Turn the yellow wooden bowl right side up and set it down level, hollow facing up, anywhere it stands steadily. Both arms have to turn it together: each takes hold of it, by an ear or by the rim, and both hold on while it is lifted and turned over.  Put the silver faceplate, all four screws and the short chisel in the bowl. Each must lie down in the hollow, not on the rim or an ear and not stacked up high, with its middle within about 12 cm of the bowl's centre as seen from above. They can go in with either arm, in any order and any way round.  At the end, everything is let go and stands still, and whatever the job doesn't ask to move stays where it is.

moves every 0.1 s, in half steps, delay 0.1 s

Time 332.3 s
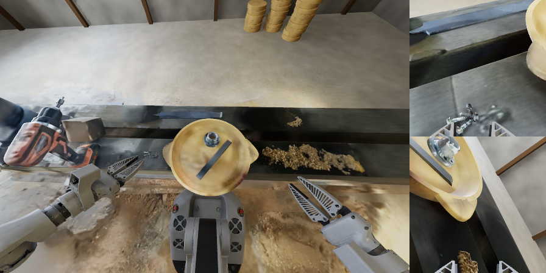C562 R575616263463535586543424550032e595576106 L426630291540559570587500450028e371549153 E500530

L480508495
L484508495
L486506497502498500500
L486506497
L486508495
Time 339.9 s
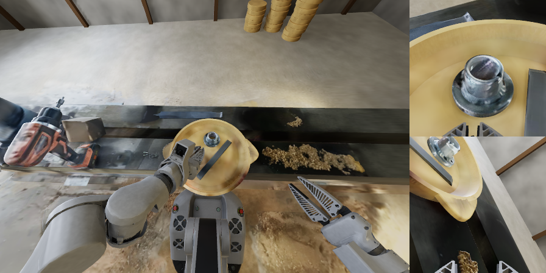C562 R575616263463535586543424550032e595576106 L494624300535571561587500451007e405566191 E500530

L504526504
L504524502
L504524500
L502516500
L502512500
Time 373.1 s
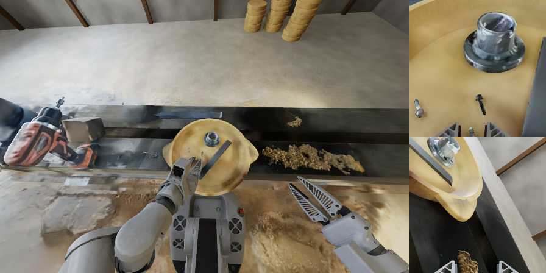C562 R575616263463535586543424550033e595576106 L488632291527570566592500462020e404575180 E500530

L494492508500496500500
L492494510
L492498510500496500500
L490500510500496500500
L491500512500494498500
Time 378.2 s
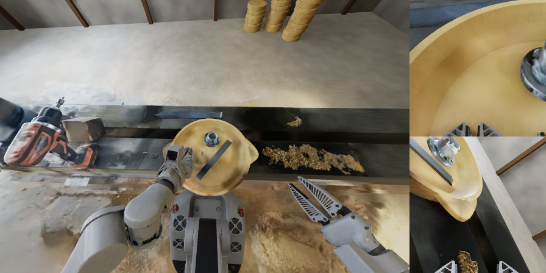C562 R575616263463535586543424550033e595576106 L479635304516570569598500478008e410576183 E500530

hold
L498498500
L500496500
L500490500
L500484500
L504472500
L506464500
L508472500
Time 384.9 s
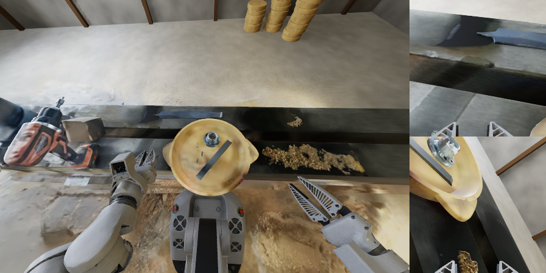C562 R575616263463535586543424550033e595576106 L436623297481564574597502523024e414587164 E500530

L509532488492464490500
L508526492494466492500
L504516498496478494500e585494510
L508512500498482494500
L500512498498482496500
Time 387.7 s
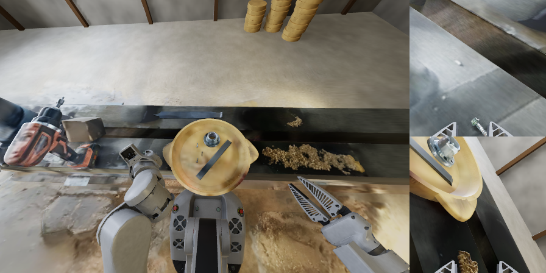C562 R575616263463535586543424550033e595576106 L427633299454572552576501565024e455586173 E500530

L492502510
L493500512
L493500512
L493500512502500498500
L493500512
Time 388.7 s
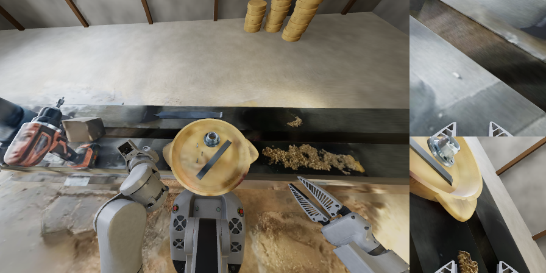C562 R575616263463535586543424550033e595576106 L422634304454572552576501565024e452585177 E500530

L500512506
L500512504
L500508502
L502506502
L502506502
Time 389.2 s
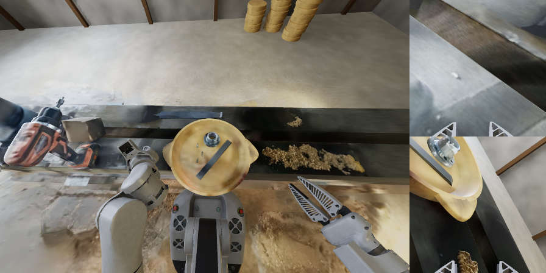C562 R575616263463535586543424550033e595576106 L422636304454572553576500565024e451585177 E500530

L502506500
L502506500
L502506500
L502508500
L502508500
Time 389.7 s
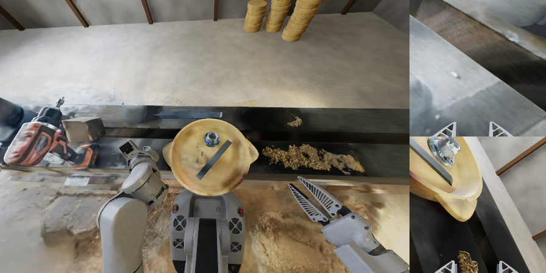C562 R575616263463535586543424550033e595576106 L422636305454572553576500565024e451585177 E500530

L502506500
L502506500
L502508500
L502508500
L502506498
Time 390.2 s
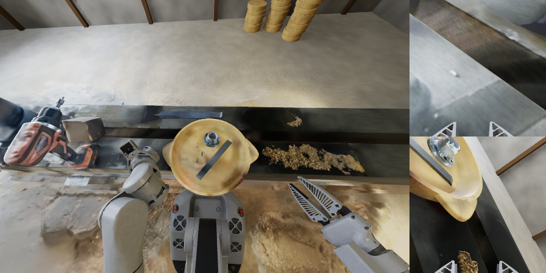C562 R575616263463535586543424550033e595576106 L422637305454572553576500565024e451585177 E500530

L502506498
L500500500
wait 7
L502502498500500500495
L504502498500500500495
L504500498500500500495
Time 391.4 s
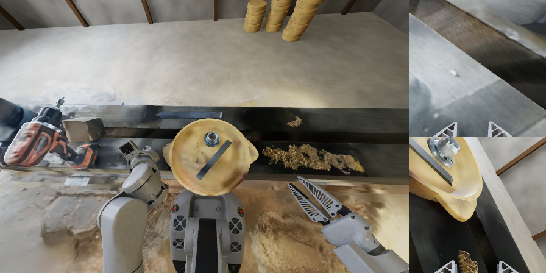C562 R575616263463535586543424550033e595576106 L422637305455572553576500565020e451585177 E500530

L504500498500500500495
L504500498500500500495
L502500500500500502495
L502500500500500502495
hold
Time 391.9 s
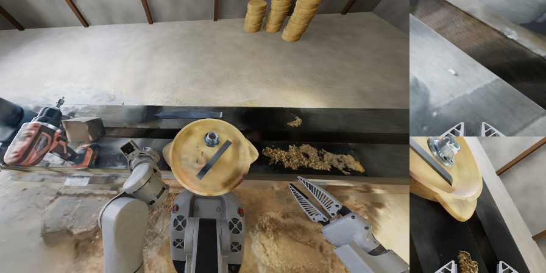C562 R575616263463535586543424550033e595576106 L422637305455572553576500565009e451585177 E500530

hold
hold
hold
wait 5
L502486496500500500506
L504472494500500500506
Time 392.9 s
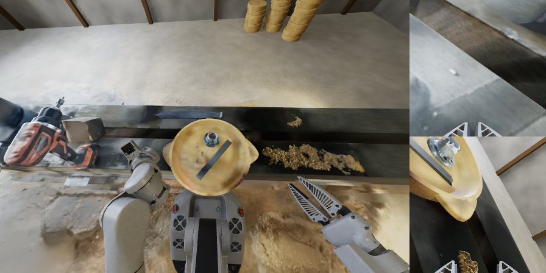C562 R575616263463535586543424550033e595576106 L422637305454571553576500565006e452585177 E500530

L517476483500500498518
L527488475500502498515
L527496471500502498508
L519500473
L511500483
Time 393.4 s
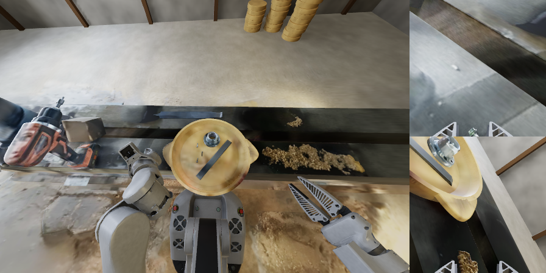C562 R575616263463535586543424550033e595576106 L426633300455572553576499565023e455586174 E500530

L511502487
L509500488
L509500488
L509500488
L512500489
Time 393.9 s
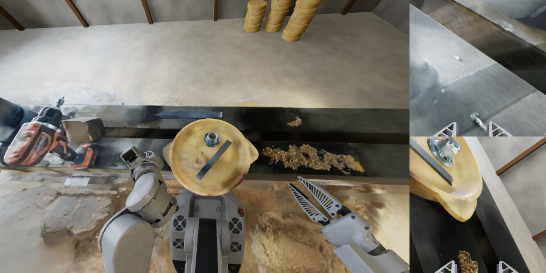C562 R575616263463535586543424550033e595576106 L429633297455572553576500565023e457586171 E500530

L512500489
L508500494
L506500498
L504500500
L504500502
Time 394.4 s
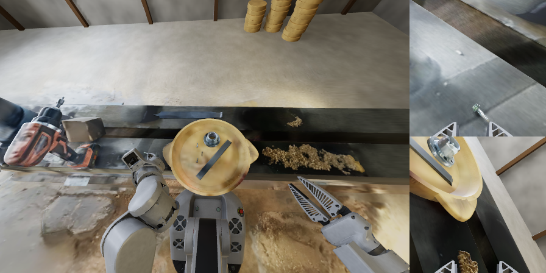C562 R575616263463535586543424550033e595576106 L430633295455572553576500565023e457587170 E500530

hold
hold
L504498502
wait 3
L498500506
L494500508
L492500510
L493500512
L493500512
L492500510
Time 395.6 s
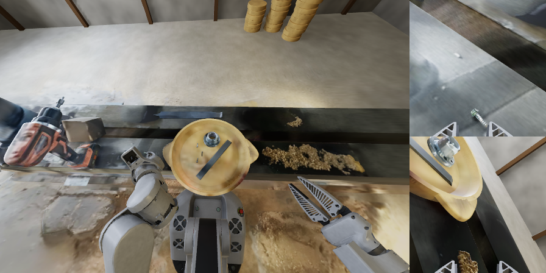C562 R575616263463535586543424550033e595576106 L429633297455572553576500565023e456587171 E500530

L493500512
L493500512
L493500512
L493500512
L491500512
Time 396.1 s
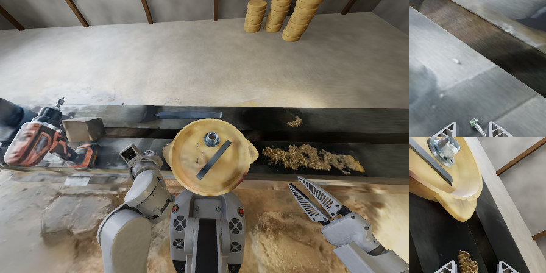C562 R575616263463535586543424550033e595576106 L427633299455572553576500565023e455586173 E500530

L493500512
L493500512
L493500512
L491498512
L493502512
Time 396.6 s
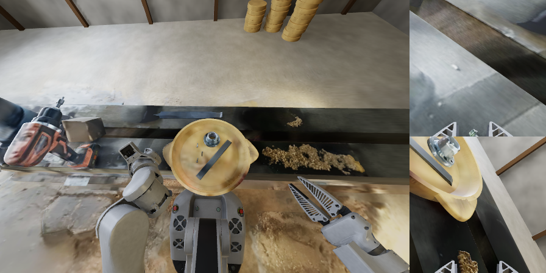C562 R575616263463535586543424550033e595576106 L425633301455572553576500565023e453585175 E500530

L493504512e502494508
L494504510e502496506
L496506506
L496510504
L496510504
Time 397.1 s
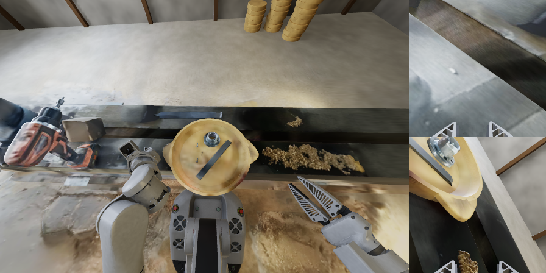C562 R575616263463535586543424550033e595576106 L424635303455572553576500565023e453585176 E500530

L498508502
L498506500
L498504500
L498504500
L498504500
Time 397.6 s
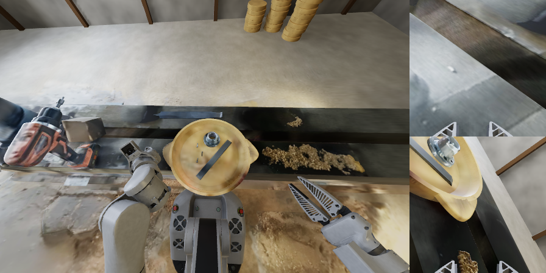C562 R575616263463535586543424550033e595576106 L424636304455572553576499565023e452585176 E500530

L498504500
L498504500
L498506500
L496506498
L496504498
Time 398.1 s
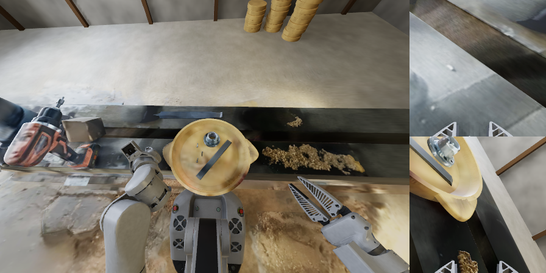C562 R575616263463535586543424550033e595576106 L424637304455572553576499565023e452585176 E500530

L498504498
L500500500
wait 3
L498500498500500500495
L496500496500500500495
L496500496500500500495
L498502498500500500495
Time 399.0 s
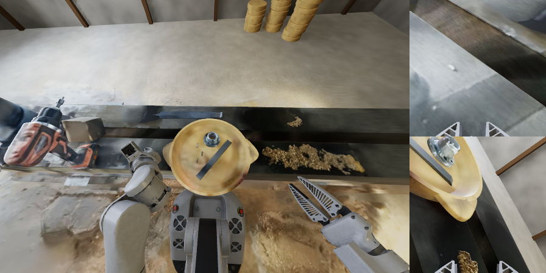C562 R575616263463535586543424550033e595576106 L424637304455572553576499565018e452585176 E500530

L498502498500500500495
L498502498500500500495
L498502498500500500495
hold
hold
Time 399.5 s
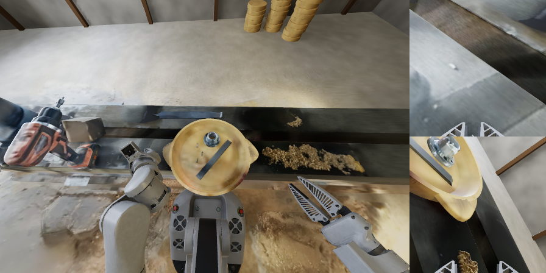C562 R575616263463535586543424550033e595576106 L424637303455572553576499565009e452585176 E500530

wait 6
L500498500
L500496500
L500490500
L500482500
L502472502
L502466504
L504476504
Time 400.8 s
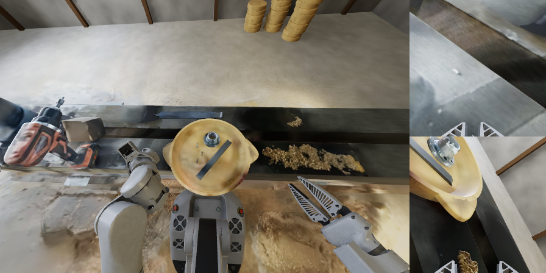C562 R575616263463535586543424550033e595576106 L423634303455572553576500565009e453585176 E500530

L504488502
L504496502
L504496502
L504496502
L504498502
L504498502
L504496502
L504496502
L504498502
L504498502
L504496502
L504496502
L504498502
L504498502
L504496502
L504496502
L504498502
L504498502
L504496502
L504496502
L504498502
L504498502
L504496502
L502496502
L508482502500510500500
L512468503500518500500
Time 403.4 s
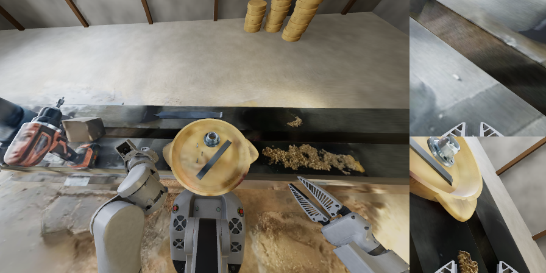C562 R575616263463535586543424550033e595576106 L423631303455572553576499565009e453585176 E500530

L522456503500528500500
L528450501500534500500
L534456500500538502500
L540466500500540502500
L546482498500540502500
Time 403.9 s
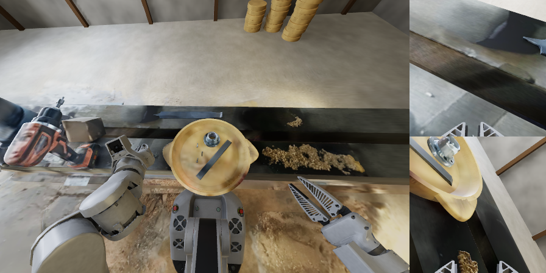C562 R575616263463535586543424550033e595576106 L430621304471572564591499542009e445587175 E500530

L548492498500540502500
L540500496500540504500
L532502496500540506500
L540502496500538506500
L554500497500538504500
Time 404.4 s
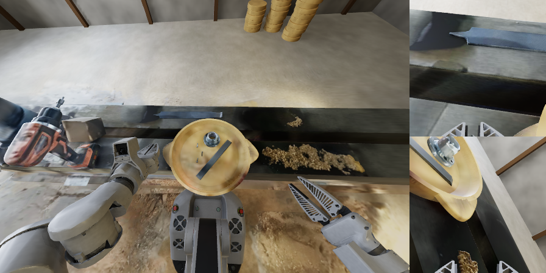C562 R575616263463535586543424550033e595576106 L445620303496571570600499507009e423586175 E500530

L564498499500534502500
L564496503502526502500
L566496503502522500500
L568496503500520500500e473472525
L568494503500518500500e475468531
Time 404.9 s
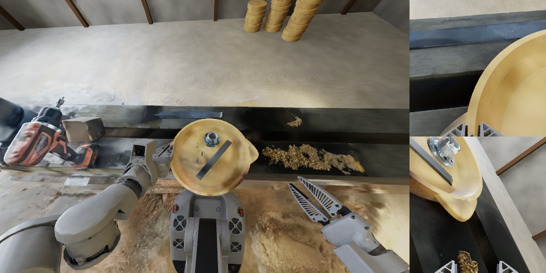C562 R575616263463535586543424550033e595576106 L463621302514571569598500481009e412581178 E500530

L562492507502516500500
L564500507502516500500
L568508505502516500500
L560510505502514500500e483466531
L534504506500508500500e477466525
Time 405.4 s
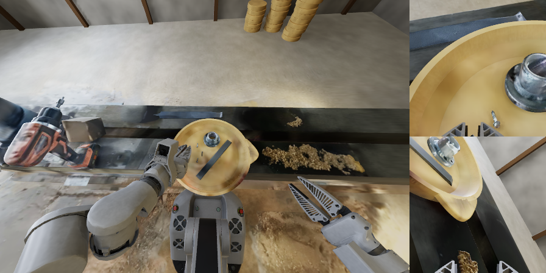C562 R575616263463535586543424550033e595576106 L481623301524571566594500465009e409576184 E500530

L503512512
L504524508502502500500
L510530502
L504528502
L504524500e490488504
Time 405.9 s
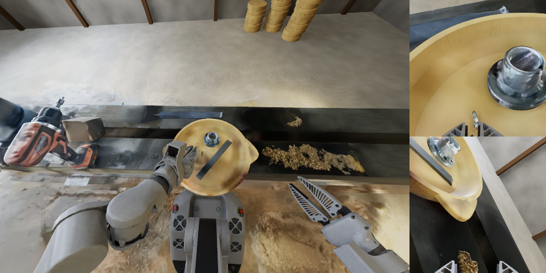C562 R575616263463535586543424550033e595576106 L485628302527571565593500462009e406572186 E500530

L502514500e488486507
L494506506
L498508504
L502512502
L500512502
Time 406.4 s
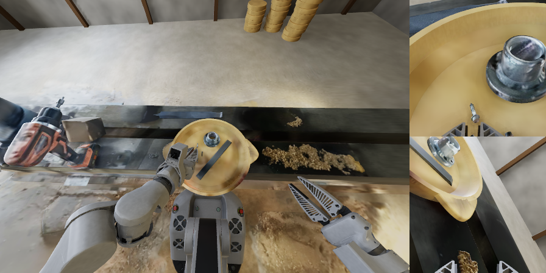C562 R575616263463535586543424550033e595576106 L485631302527571565593500462009e405570187 E500530

L500514500
L500512500
L500506500500502500510
L500502500500502500510
L500500502500500502508
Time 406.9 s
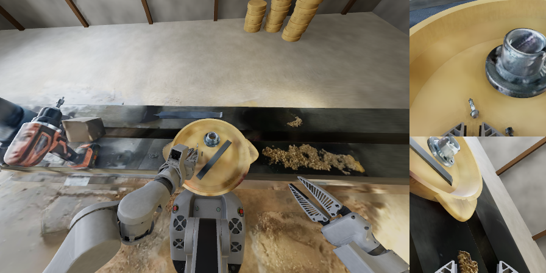C562 R575616263463535586543424550033e595576106 L485634302527571565592500462013e405570187 E500530

hold
hold
hold
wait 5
L498476498
L498452498
